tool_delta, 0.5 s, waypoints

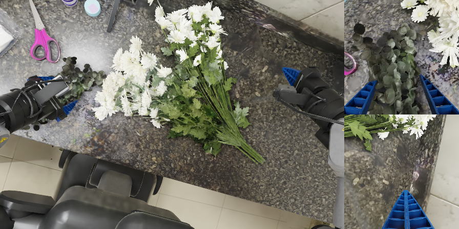R 494 706 111, -13 77 62, -2 -63 78, 0. L -161 833 46, 48 81 33, 58 0 -82, 77. Camera 856, 20 98 -3, 98 -20 0

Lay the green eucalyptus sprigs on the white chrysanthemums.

R500500500 L507500492500501500496
